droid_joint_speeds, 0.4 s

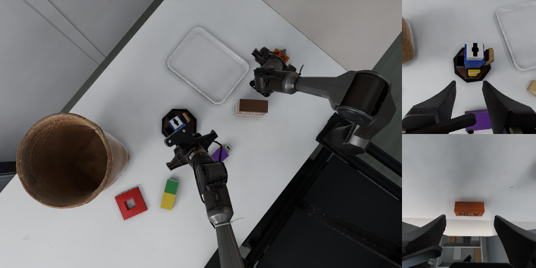R joints 16 114 -60 -48 58 -49, 334 -375 49, 3 -66 -75, 100 5 0, 83. L joints -40 107 -79 19 39 -39, 395 45 138, 50 -11 -86, -26 -97 -3, 46. Camera 335 44 938, 5 -6 -100, -77 -64 0

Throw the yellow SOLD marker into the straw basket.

[0.00, 0.00, 0.00, 0.00, 0.00, 0.00, 0.16, -0.01, 0.11, -0.13, -0.03, 0.05, 0.02, 0.54]
